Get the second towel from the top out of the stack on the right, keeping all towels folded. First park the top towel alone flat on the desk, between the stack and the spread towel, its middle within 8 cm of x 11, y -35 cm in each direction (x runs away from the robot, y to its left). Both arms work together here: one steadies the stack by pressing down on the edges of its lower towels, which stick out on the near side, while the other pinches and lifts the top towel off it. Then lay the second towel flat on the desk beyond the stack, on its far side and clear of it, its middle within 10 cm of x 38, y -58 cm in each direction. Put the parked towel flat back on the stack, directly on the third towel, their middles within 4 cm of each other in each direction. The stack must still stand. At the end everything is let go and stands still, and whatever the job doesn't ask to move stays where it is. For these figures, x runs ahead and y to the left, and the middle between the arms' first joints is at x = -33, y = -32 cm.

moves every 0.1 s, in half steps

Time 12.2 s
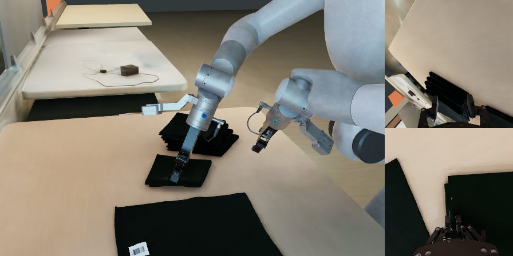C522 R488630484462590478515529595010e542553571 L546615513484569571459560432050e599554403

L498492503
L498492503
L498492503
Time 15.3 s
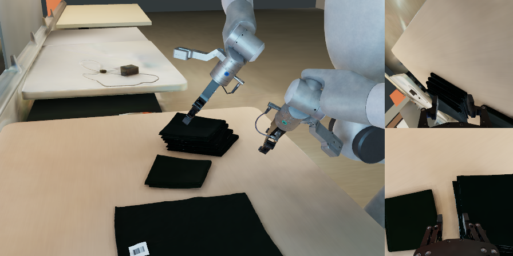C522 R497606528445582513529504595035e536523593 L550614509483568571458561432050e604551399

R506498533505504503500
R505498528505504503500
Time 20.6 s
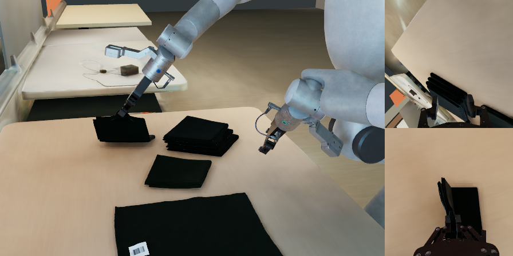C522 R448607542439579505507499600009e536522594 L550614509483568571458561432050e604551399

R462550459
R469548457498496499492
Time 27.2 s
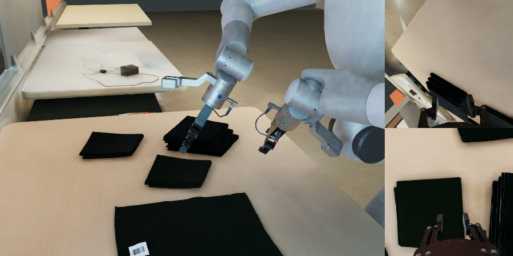C522 R494622513451587498514510598035e538538589 L550614509483568571458561432050e604551399

R501532513
R502530511498502499500
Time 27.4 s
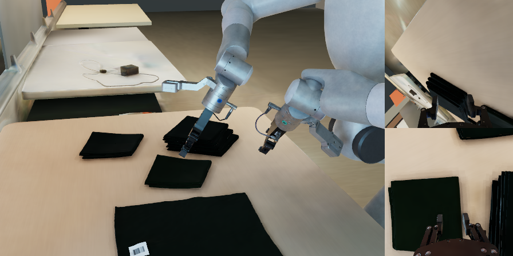C522 R494625514451587498515510598035e539539589 L550614509483568571458561432050e604551399

R503524507
R502516508
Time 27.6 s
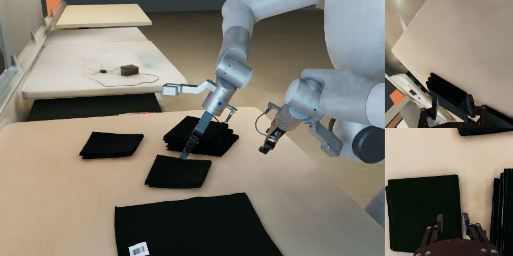C522 R494627514452587498515511598035e539540589 L550614509483568571458561432050e604551399

R500514507
R498514506
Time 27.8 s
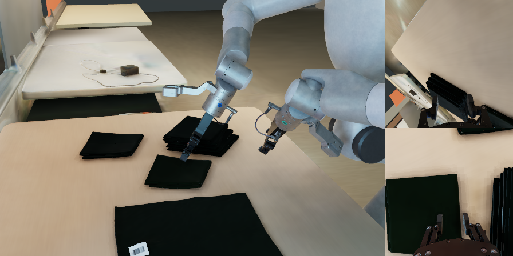C522 R494628514452587498515511598035e540541589 L550614509483568571458561432050e604551399

R498518506
R501518503
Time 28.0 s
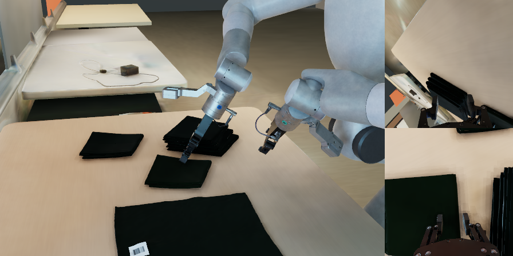C522 R494630515452587498515511598035e540541589 L550614509483568571458561432050e604551399

R501514503
R501506503500500500465
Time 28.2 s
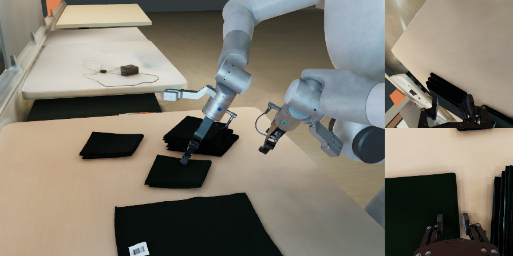C522 R494631515452588498515511598035e540542589 L550614509483568571458561432050e604551399

R499502502502502501465
R499502502502502501478e496494495
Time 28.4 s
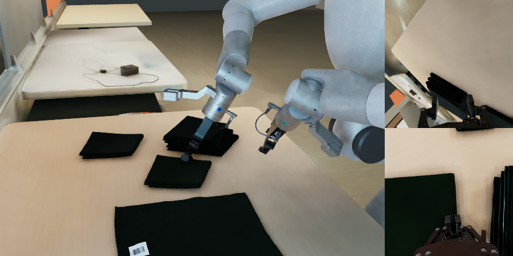C522 R494631515451587499516510598009e540542588 L550614509483568571458561432050e604551399

R500502500500500500492
R497500501500500500492
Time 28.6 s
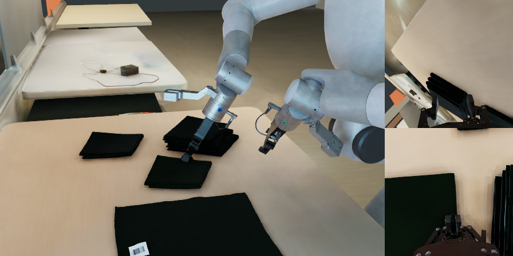C522 R494631515451587498515510598009e539541588 L550614509483568571458561432050e604551399

R499500502500500500492
hold
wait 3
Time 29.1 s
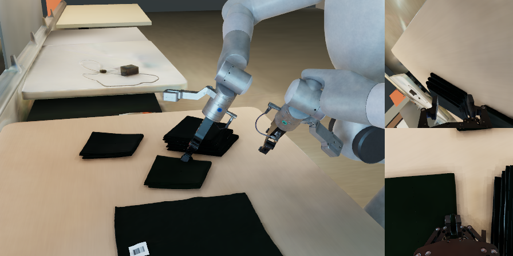C522 R494631515451587498515510598009e539541588 L550614509483568571458561432050e604551399

R503464509497502501492
R506428516
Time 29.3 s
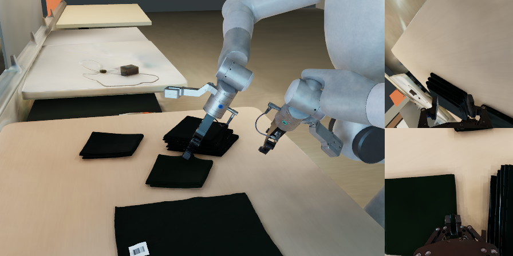C522 R495627516452588498516511598009e540539591 L550614509483568571458561432050e604551399

R501402523496504502492
R503396524
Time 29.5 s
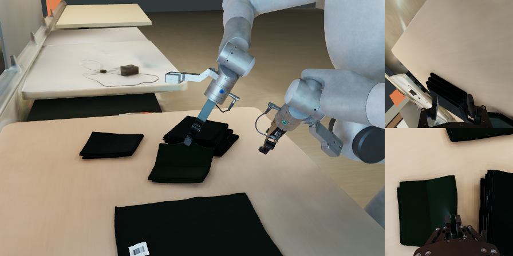C522 R496620518452588498517512598009e540536594 L550614509483568571458561432050e604551399

R504394529499504502492
R506394531
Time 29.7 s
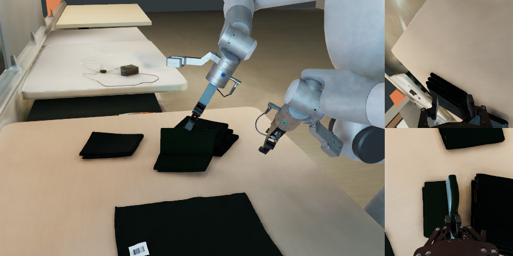C522 R497607522452588499519512597009e541530599 L550614509483568571458561432050e604551399

R510400546501506503492
R514408561503508502492
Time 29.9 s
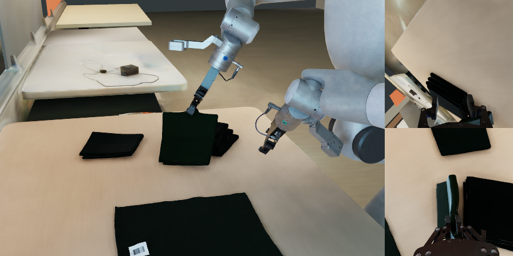C522 R498600525452588500520511597009e542527603 L550614509483568571458561432050e604551399

R518444569504508501492
R515470569506508502492
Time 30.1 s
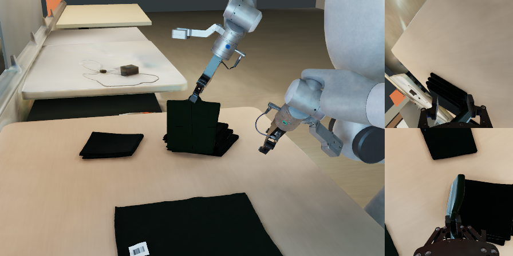C522 R500593532452587502523510597009e544521608 L550614509483568571458561432050e604551399

R521490571506510499492
R518500569507510500492
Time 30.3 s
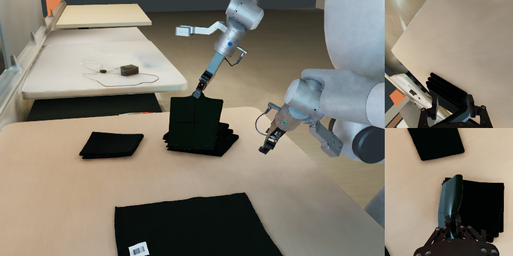C522 R503593541453588507527507596009e547517613 L550614509483568571458561432050e604551399

R520512570508510498492
R523518569508508498492
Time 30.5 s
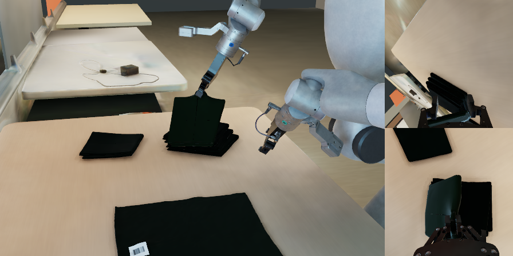C522 R505594546453588510530504595009e549516615 L550614509483568571458561432050e604551399

R520530563506508499492
R520544555504508498492
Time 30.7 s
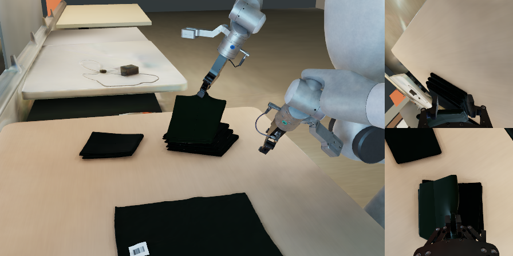C522 R507598554454587514533502594009e553516619 L550614509483568571458561432050e604551399

R522552552505506496492
R514534532504504498492
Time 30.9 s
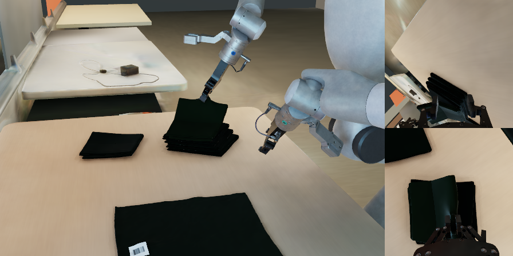C522 R509602558455588516535500594009e555517621 L550614509483568571458561432050e604551399

R512538525
R509546526500504500492
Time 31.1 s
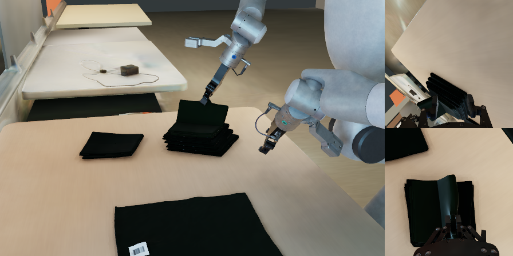C522 R509606560454587516535501594009e556518621 L550614509483568571458561432050e604551399

R514552532502506497492
R510538521
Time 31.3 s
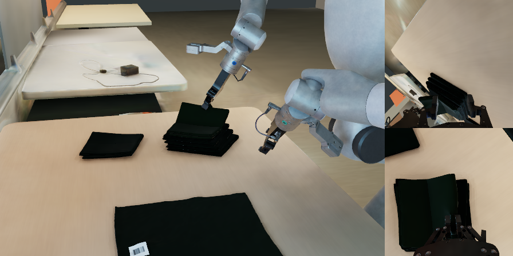C522 R510610563455588518537500593009e557519622 L550614509483568571458561432050e604551399

R507532515
R503528509
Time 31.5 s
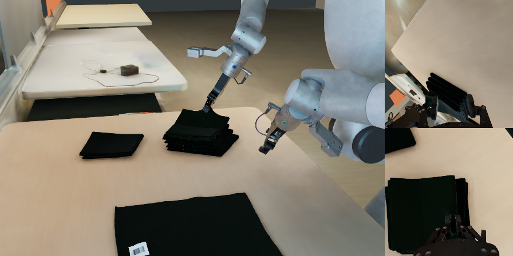C522 R511613564456588518537500593009e557520622 L550614509483568571458561432050e604551399

R504526508
R502520504
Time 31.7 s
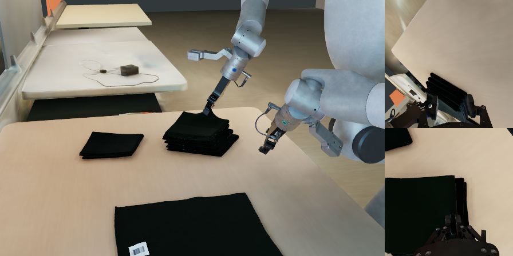C522 R511616565456588518537500593009e557521622 L550614509483568571458561432050e604551399

R503518502
R502516501500502500492
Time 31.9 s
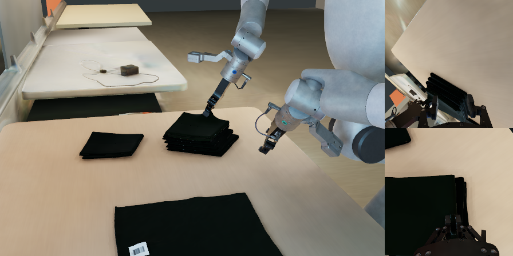C522 R511617565456588518538500593009e557521621 L550614509483568571458561432050e604551399

R503516502e490496493
R502516501e490496493
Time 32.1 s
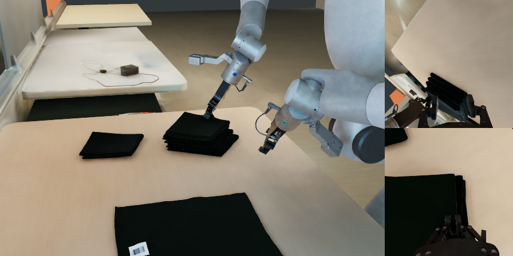C522 R512619566456588519538500592009e556521621 L550614509483568571458561432050e604551399

R497510501
R498504499
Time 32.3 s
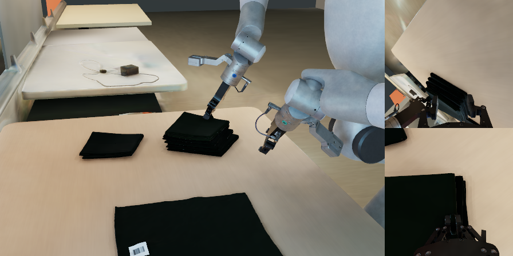C522 R511620566456588519538500592009e556521621 L550614509483568571458561432050e604551399

hold
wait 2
R500498500500500500527
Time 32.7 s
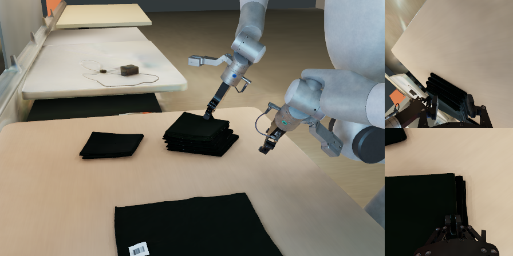C522 R511620566456588519538500592011e556521621 L550614509483568571458561432050e604551399

R500494500500500500527
R501480498500500500522
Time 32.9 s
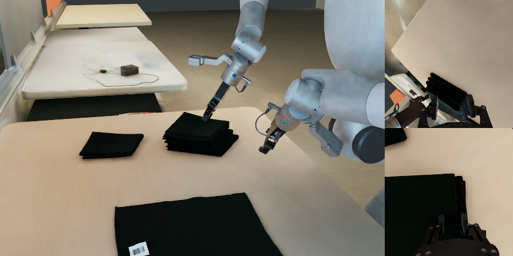C522 R511619566456588519538499592032e556521621 L550614509483568571458561432050e604551399

R504468498500500500506
R505438486499498502537
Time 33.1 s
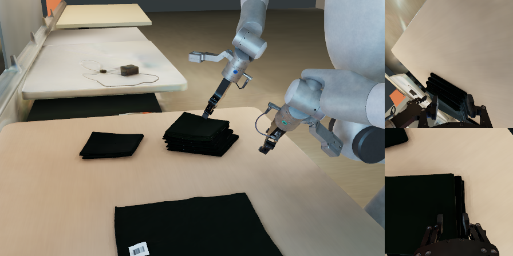C522 R512617566456588519538499592035e556520621 L550614509483568571458561432050e604551399

R507414476499496502536
R510406454498496503524
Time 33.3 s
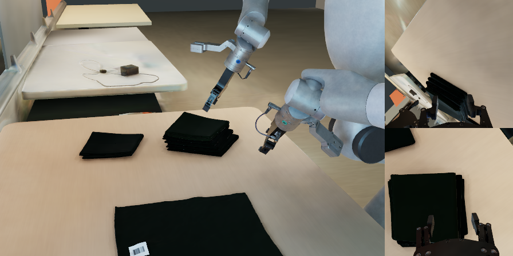C522 R514607563456588519538499593067e557517622 L550614509483568571458561432050e604551399

R513412439498496503506
R509448452
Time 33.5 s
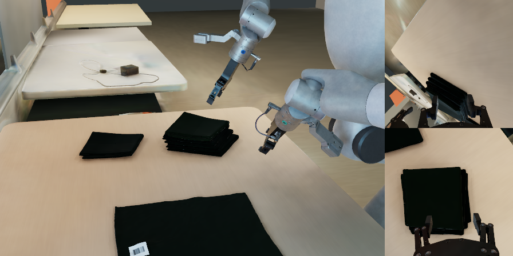C522 R516600557456588517537500593070e554513620 L550614509483568571458561432050e604551399

R491474482499496504500
R497496498
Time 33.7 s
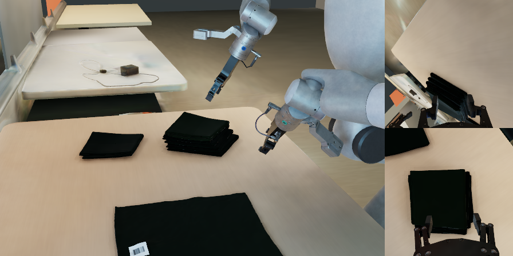C522 R515598556455588517536500593070e553511619 L550614509483568571458561432050e604551399

R500498500
hold
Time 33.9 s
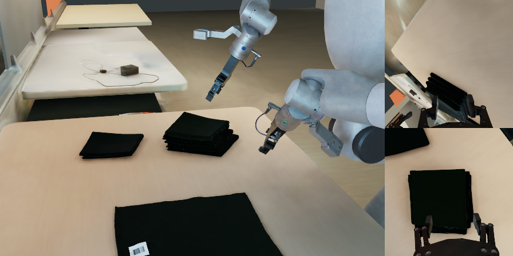C522 R515598556455588517536500593070e553511619 L550614509483568571458561432050e604551399

hold
hold
